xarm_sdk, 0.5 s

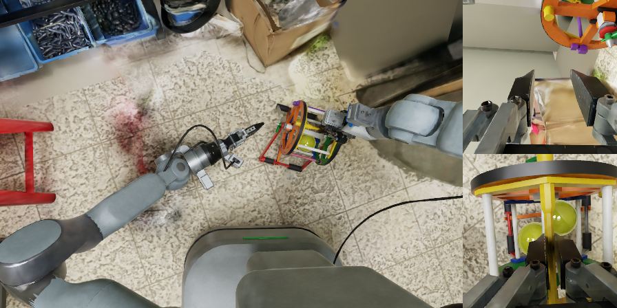R 404 -147 328, 7 25 -97, 97 -26 0, 8. L 412 45 335, 48 -87 -8, -12 3 -99, 34. Camera 293 200 1105, 5 -9 -100, -1 -100 9
right.set_servo_cartesian([404.2, -146.9, 327.7, 180.0, -14.8, 74.9])
right.set_gripper_position(66)
left.set_servo_cartesian([412.2, 45.0, 334.9, -94.7, -5.1, -150.7])
left.set_gripper_position(282)

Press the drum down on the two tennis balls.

right.set_servo_cartesian([405.7, -145.7, 330.0, 180.0, -15.1, 74.7])
right.set_gripper_position(0)
left.set_servo_cartesian([412.1, 44.9, 335.0, -94.7, -5.1, -150.7])
left.set_gripper_position(285)
